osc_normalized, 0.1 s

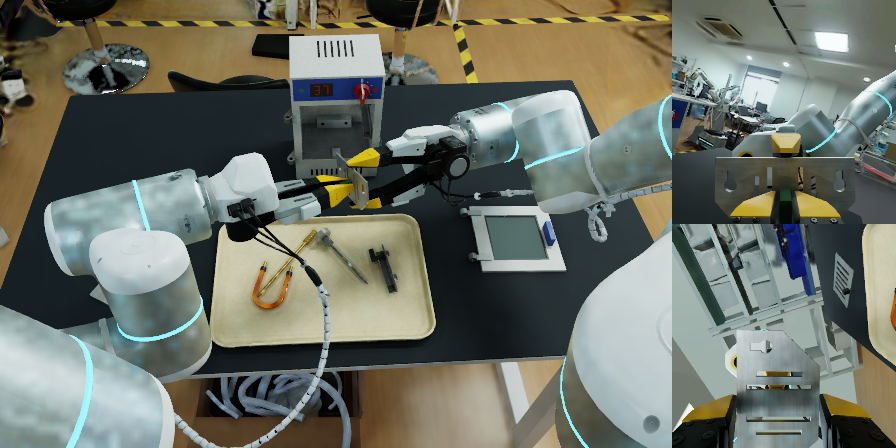R 652 -28 223, -33 94 5, -31 -6 -95, 60. L 646 -11 225, 36 -93 -5, -88 -36 32, 8. Camera 76 26 857, 62 -3 -79, -4 -100 1

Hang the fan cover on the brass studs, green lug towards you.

[0.000, 0.000, 0.000, 0.000, 0.000, 0.000, 0.64, 0.000, 0.000, 0.000, 0.000, 0.000, 0.000, 1.00]
